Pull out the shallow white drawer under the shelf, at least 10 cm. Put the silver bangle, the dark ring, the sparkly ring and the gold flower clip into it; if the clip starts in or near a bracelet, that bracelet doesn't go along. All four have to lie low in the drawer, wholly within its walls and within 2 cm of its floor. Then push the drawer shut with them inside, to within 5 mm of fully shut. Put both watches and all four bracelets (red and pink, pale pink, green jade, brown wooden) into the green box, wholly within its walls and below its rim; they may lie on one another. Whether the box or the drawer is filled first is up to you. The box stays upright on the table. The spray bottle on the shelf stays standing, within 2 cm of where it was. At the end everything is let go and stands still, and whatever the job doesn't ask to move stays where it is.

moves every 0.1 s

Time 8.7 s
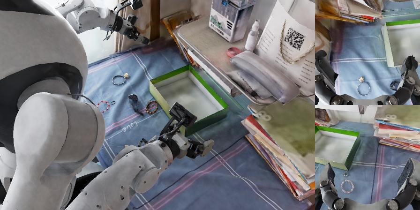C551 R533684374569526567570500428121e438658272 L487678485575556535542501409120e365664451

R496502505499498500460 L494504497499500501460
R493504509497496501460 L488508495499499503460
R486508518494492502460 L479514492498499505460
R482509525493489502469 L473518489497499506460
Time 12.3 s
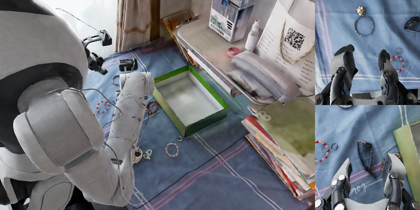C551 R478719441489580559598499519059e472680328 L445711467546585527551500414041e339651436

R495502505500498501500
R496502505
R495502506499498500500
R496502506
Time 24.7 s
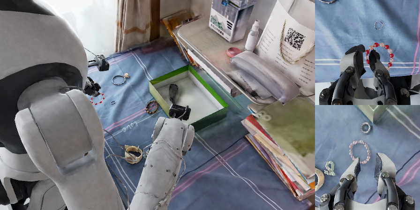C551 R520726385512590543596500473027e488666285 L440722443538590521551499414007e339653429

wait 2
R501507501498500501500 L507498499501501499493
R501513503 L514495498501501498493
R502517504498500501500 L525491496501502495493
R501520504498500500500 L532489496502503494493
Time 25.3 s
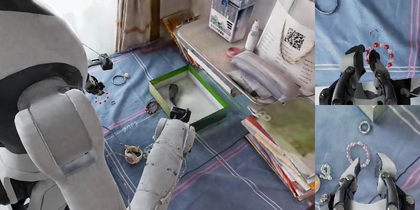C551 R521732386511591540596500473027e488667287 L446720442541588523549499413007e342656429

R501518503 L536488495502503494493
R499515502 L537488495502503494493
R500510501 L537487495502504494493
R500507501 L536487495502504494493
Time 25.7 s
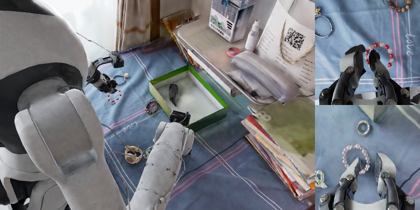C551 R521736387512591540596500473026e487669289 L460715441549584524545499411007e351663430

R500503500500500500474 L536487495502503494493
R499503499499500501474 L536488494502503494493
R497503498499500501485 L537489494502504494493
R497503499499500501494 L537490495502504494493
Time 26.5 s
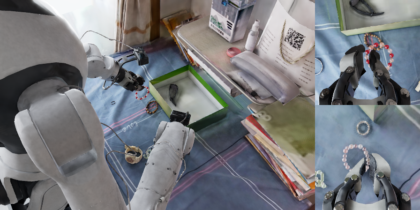C551 R521736386510592539597500474007e488668289 L488708439562574525538499408007e371673430

R499477498501500500494 L537498495502503496493
R500465497503501499494 L537498495502503496493
R500476497 L524499496501502497493
R499484497502500499494 L524499496501502497493
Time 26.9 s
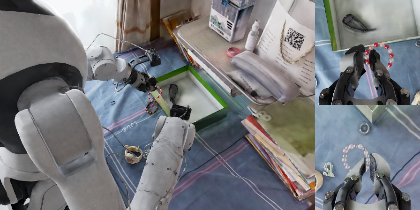C551 R521727385511590541596500473007e489666286 L500708439566571525536499407007e381675430

R498485496 L531500495501502497493
R500488497 L537499494501502496493
R500495499 L538499494502503496493
L537503496502503497493
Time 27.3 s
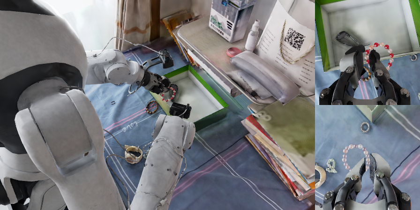C551 R521723385512590542596500473007e489665284 L513708438570567525533500406007e391676429

L536507498501502497493
L531515502
L527521506500501499493
L522526509500501501493
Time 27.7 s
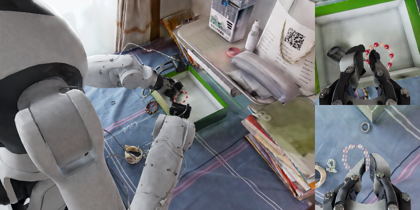C551 R520723385512590542596500473007e489665284 L525715440572565524532500405007e400675428

L519528509499501503494
Re504496497 L512517505
Re505496497 L508512503499500502493
L508513502499500503493
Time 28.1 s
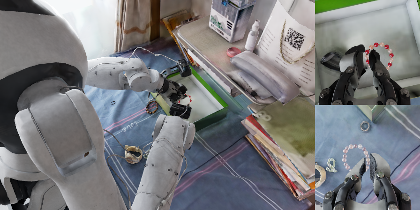C551 R520723384512590542596500473007e490664284 L529723442570568523532500405007e406674429

L507513502499500504493
L506509501499500503493
L505507501498500503493
L505507501498501504494
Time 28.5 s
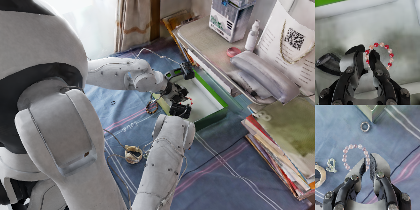C551 R520723384512590542596500473007e490664284 L530727443566572522532500405007e410673429

L505507501499501504493
L505507501499500503493
L504504500
L504503500499500502494
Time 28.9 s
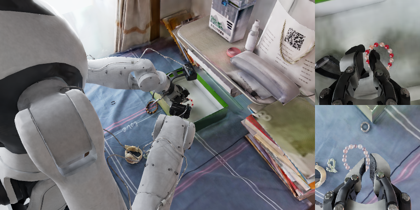C551 R520723384512590542596500473007e490664284 L531730444563575521532500405007e414672429

L504504499498501503493
L504504499499501503494
L504504501499500503494
L505505500499500503494
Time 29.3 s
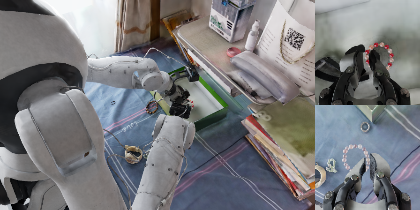C551 R520723384512590542596500473007e490664284 L532732444559578520532500405007e416671430

Re504496498 L505503500
Re504496498 L503501499499501501517
L502499499499501500517
L502498499500500500514
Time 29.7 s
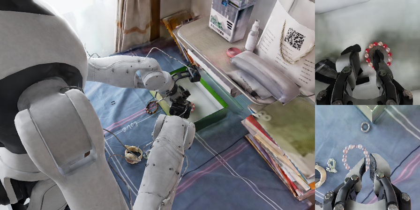C551 R520723385512590542596500473007e491663283 L533733444558579519532500405021e418671430

hold
L501499499
L501499499
L501499499
L501499499
L501499499
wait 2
L500496498500500498500
L498492497501500495500
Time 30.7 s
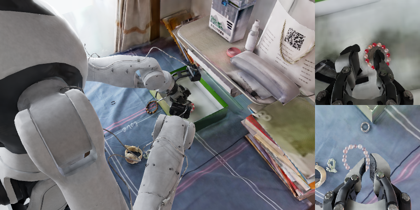C551 R520723385512590542596500473007e491663283 L533731444560578520532500405023e417671430

R500493501502500499494 L492482496503500491500
R500486502504500499494 L487474494504500488500
R501474509508500498494 L481464489503500488500
R502465515511500496494 L475458485502500491500
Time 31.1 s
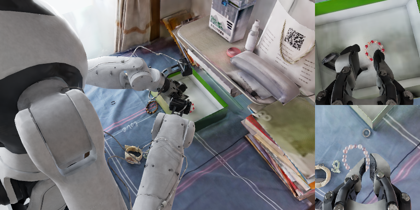C551 R521715387514586549596500473007e491662282 L528719441571567524532500405023e405675429

R502471523511500496494 L472464486500499497500
R502482526508500498494 L471473489499498501500
R502491520505500499494 L481485494
R503496523505500498494 L479493499497497504505
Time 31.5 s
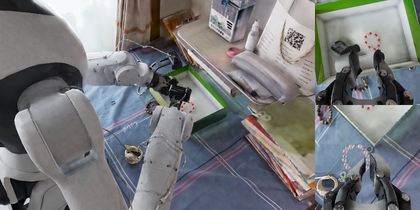C551 R521708396516580558596500473007e491664285 L518709438570567525534499406024e397676428

R503499530505500498494 L470498504495494509505
R501499536506500498494 L466499508495492510500
R503499536507500498494 L467502510495491509500
R502500536506500499494 L467505510495491510500
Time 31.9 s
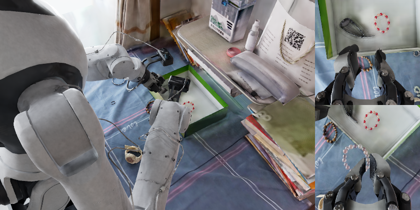C551 R522708410518574565596500473007e490669294 L505709440556578526544498410027e393676428

R503501536506500498494 L467507510495491511500
R502500536506500498494 L471513509495491510500
R502501535505500498494 L474520509496492509500
R505503535505500498494 L481520506497494506500
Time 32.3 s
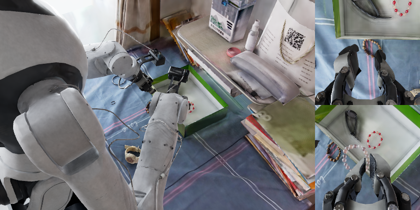C551 R523708424520568571596500473007e490673304 L494714442543586526554499416027e391676428

R508507534505500499494 L488517504498496504500
R513515527503500499494 L494514502499498503500
R518520521 L496512501499499502500
R519525514 L497510500499499502500
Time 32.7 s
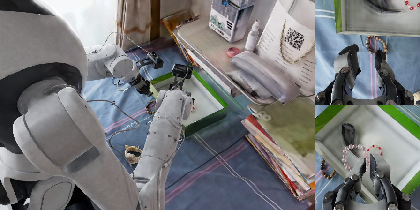C551 R528714434520564574596500473007e491674313 L492719443539588526556499417027e390676427

R518525511498500501494 L497510501499498502500
R511518506 L498507501e499501492
R507511505498500501494 L498507501e499501492
R504511504497500501494 L497509500499499501500
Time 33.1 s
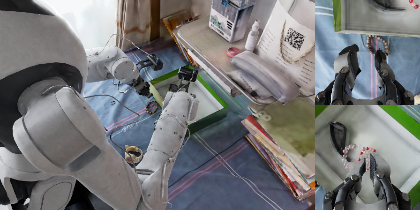C551 R532721437520567572596500473007e493674318 L491722443538589526558500418027e390676425

R503511504497500501494 L496511500
R503510503497499501494 L497511500499499502500
R502509502496499501494 L497511500
R502509502496500501494 L498510500498498501500
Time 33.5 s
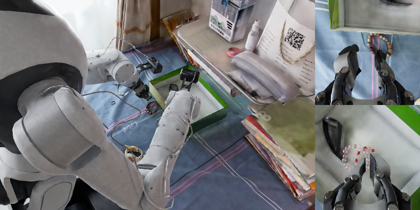C551 R534725437519570568596500473007e494673321 L491726443536590526559500419027e390676425

R501509503496500501494 L499506501
R502510502495500501494 L498504500
R501506501497500501494 L499502500
R501504502498500501494 L499502500
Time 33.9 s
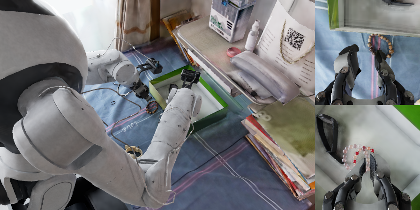C551 R534728438518574565596500473007e494673325 L491726444536590525559499419027e390676425

R500506501496500501494
R500506502496500501494
R500506502497499501494
R501507501496500501494
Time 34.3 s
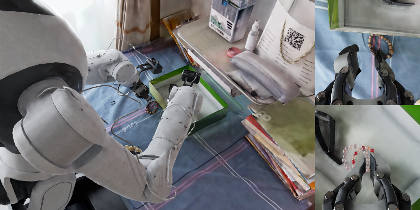C551 R535730438517577561596500473007e495672327 L490727444536590525559499420027e390676424

R500505501497500501494
R499501502499500501517
R500501500499500500517 Le501500494
R499501500500500500514 Le501500494
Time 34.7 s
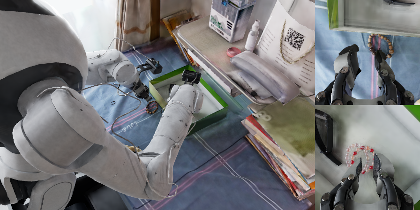C551 R535731438517579560596500473021e495672329 L490727443536590525560499420027e390676424

hold
hold
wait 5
R499496500502500499500
R499492500504500499500
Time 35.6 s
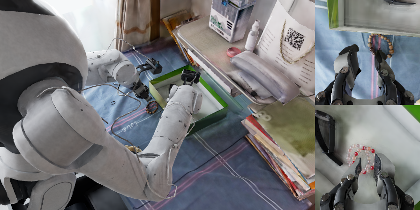C551 R534730439517577561596500473023e495672327 L490727444536590525560499420027e390676423

R496481497509500497500
R493471495514500496500
R486470490511500497500
R482472487506500499500
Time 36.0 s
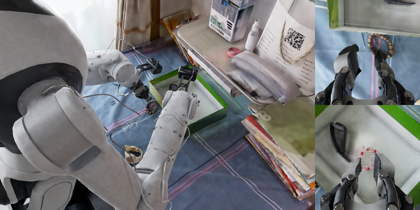C551 R531719436520566572596500473023e492674317 L490727444536590525560499420027e390676423

R480471488504499499500
R487481492
R484487488
R479487482498500501500
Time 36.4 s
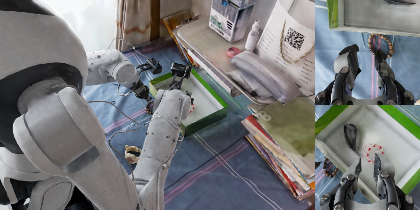C551 R524711432520565574596500474023e490674310 L490727444536590525560499420027e390676423

R484491487
R485496485497498501540
R481500477496498501540 Le501500494
R477502472495498501540 Le501500493
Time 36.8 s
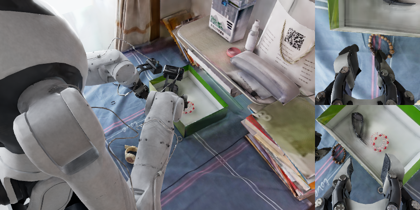C551 R517709424518568571597500476060e489674303 L490727444536590525559499420027e390677422

R476504471494498502540
R476505471494497502529
R476505471494497502514e490496478
R477506471494498501500e489495478 L504505499500501501500
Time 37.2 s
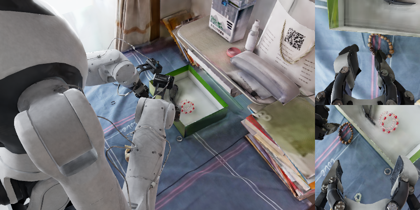C551 R508711412514574566598500479094e486672294 L490727444535590525559499420027e391677421

R477505472495498501500 L507511499499502502500
R477507471495497501500 L509516499499502502500
R477508471495497502500 L508519501499501502500
R477509471495498501500 L504518500
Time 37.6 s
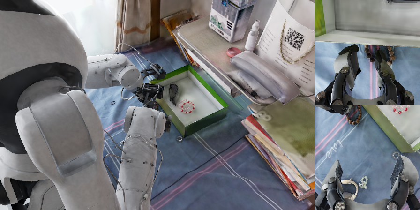C551 R500713401511578561598499482094e484668285 L493734443533591523558500418027e394676421

R477509471495498501500 L502515501
R476510471495498501500 L501510500
R476511471496498501500 L500506499
R479509476497498502500 L500503499499500500473
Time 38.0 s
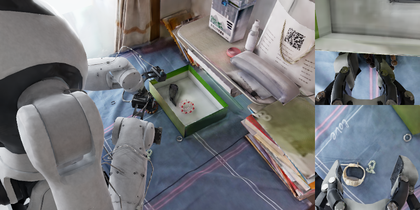C551 R491716390509581557599499485094e482663277 L494737444534591524558500418022e395676421

R483508480497499502500 L499503499499500501472
R489505487498500501500e494494491 L498503498499500501484
R492504490498499500500 L498502498500500501490
R494503492 L498502498500500501490
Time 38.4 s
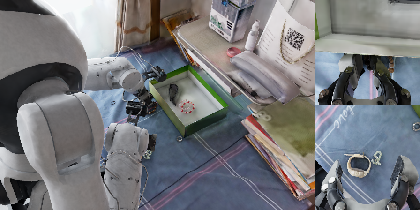C551 R487718385508583555599500486094e480660273 L494737444534591523558500418010e395676421

R494503492 L498502498500500501490
R494503491498500500500 L498497499
R494503491 L498491499
R494503493 L499482499500500499490
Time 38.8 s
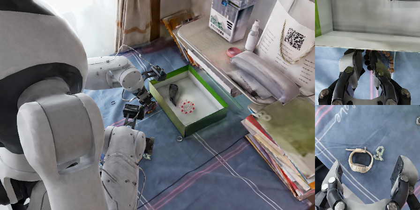C551 R485719382508584554599499486094e480658271 L493735443533592523558500418010e394676421

R495503494499499501500 L500479498
R496502495 L499482498501500498490
R497501497 L499485498
R498501498 L498489498
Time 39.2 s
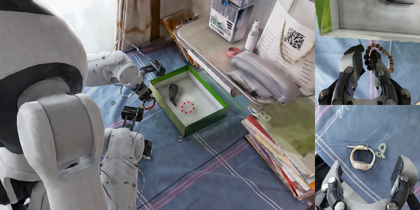C551 R484720381507584554599500487094e480657270 L493728443534591524558500418010e393677421

R498501497 L499491499
R497502496 L499492499501500499490e497500494
R498502496 L499493499e497500493
R498501497 L499493497
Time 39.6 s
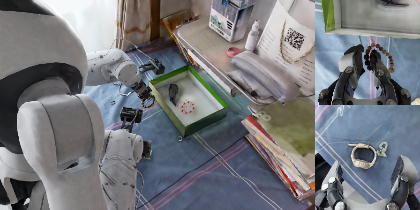C551 R483720380507584554599500487094e480656269 L492725442535590525558500418010e393677420

R498501497499500500500 L499493499
R498501497 L499493499
R498501498 L500496499
hold
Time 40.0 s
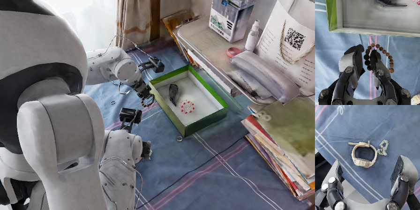C551 R483720379507584553599500487094e479656268 L492724442535590525558500419010e392677420

hold
hold
R499501500499502500500 L500492500501502497490
R499502501499504500500 L500484500502503496490
R497503505499506501500 L505475498503506493490
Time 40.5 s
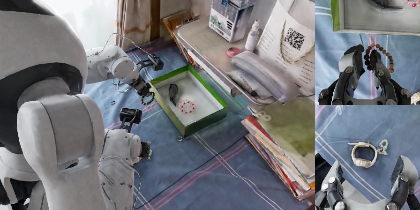C551 R483721379509585552598500483094e478657269 L492719443539588526555499417010e391677421

R496505505498509501500 L511468497504509490490
R496504504498507501500 L509475497503507492490
R496511504499505501500 L517483495503507492490
R499519503499505500500 L527485493504510490490
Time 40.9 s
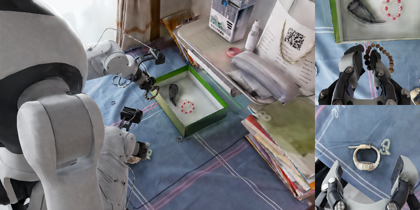C551 R482724381514586549596500473094e474662272 L499710441553581525545498411010e389676422

R498523501 L534490492505510489490
R498522500 L535496493505509490490e511500499
R499519499 L535501491504508492490
R499516499 L536501492503508492490
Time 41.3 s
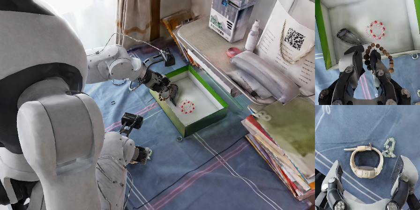C551 R482732381515586548596500471094e472663274 L513708439567571523533499406010e393676423

R499511500 L535507495503507492490
R499507500 L534512499503506493490
R499503501500500500460 L527522503501504497490
R499501501500500500460 L522526508
